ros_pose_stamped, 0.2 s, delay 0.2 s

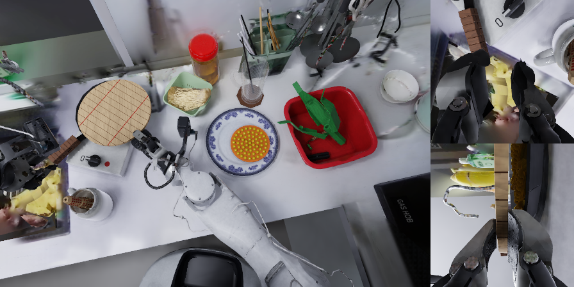R 470 258 84, 54 84 -5, -2 -4 -100, 9. L 327 399 210, 45 -11 -89, -68 -68 -26, 17. Camera 218 -6 841, 32 5 -95, 16 -99 0
right_pose: {position: {x: 0.4697, y: 0.2578, z: 0.0841}, orientation: {x: -0.695, y: 0.205, z: -0.197, w: 0.661}}
right_gripper: {position: 0.0092}
left_pose: {position: {x: 0.3275, y: 0.3987, z: 0.2104}, orientation: {x: -0.887, y: 0.396, z: -0.235, w: 0.041}}
left_gripper: {position: 0.0171}

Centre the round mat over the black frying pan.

right_pose: {position: {x: 0.4695, y: 0.2583, z: 0.0828}, orientation: {x: -0.692, y: 0.205, z: -0.196, w: 0.664}}
right_gripper: {position: 0.0396}
left_pose: {position: {x: 0.3320, y: 0.3966, z: 0.2033}, orientation: {x: -0.923, y: 0.301, z: -0.238, w: 0.014}}
left_gripper: {position: 0.0170}
